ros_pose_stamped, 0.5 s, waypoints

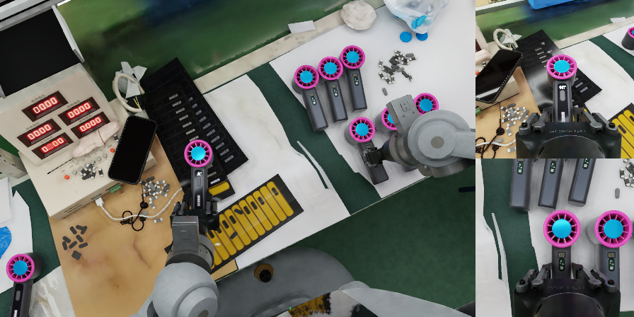R 293 -300 33, 18 0 -98, -1 -100 0, 34. L 345 93 93, 62 -24 -75, -35 -94 1, 34. Camera 173 73 1010, 22 -9 -97, -37 -93 0
right_pose: {position: {x: 0.2932, y: -0.2997, z: 0.0329}, orientation: {x: -0.996, y: 0.003, z: -0.088, w: 0.001}}
right_gripper: {position: 0.0337}
left_pose: {position: {x: 0.3453, y: 0.0927, z: 0.0935}, orientation: {x: 0.920, y: -0.166, z: 0.349, w: 0.067}}
left_gripper: {position: 0.0337}

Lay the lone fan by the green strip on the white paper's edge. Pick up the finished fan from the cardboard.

right_pose: {position: {x: 0.2932, y: -0.2997, z: 0.0329}, orientation: {x: -0.996, y: 0.003, z: -0.089, w: 0.001}}
right_gripper: {position: 0.0207}
left_pose: {position: {x: 0.3692, y: 0.0060, z: 0.0895}, orientation: {x: 0.908, y: -0.218, z: 0.348, w: 0.085}}
left_gripper: {position: 0.0199}
